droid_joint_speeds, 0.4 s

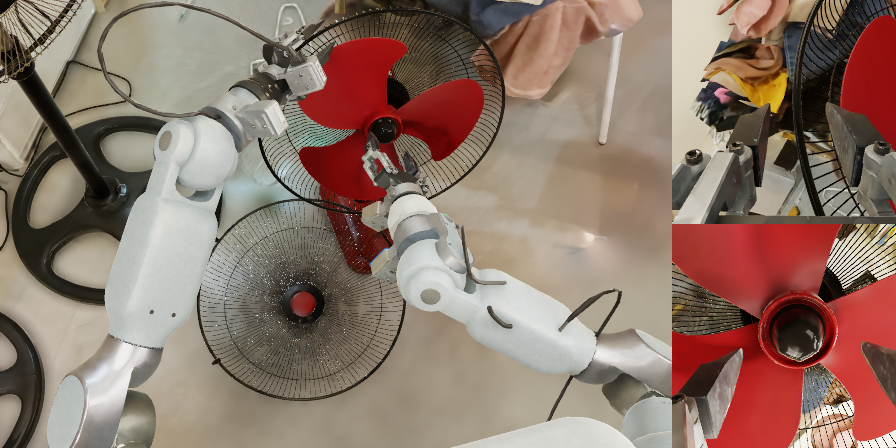R joints -32 64 -17 109 -105 -9 -70, 629 -115 457, 93 -9 -35, 30 74 60, 78. L joints 3 -63 13 -78 1 7 35, 740 -35 629, 65 -73 -20, -55 -28 -78, 36. Camera 81 118 1433, 40 -10 -91, -25 -97 0

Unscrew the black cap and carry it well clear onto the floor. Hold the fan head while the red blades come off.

[0.08, 0.06, 0.02, -0.22, 0.06, 0.01, 0.13, 0.53, -0.07, -0.14, 0.05, 0.21, 0.04, -0.09, -0.03, 0.64]
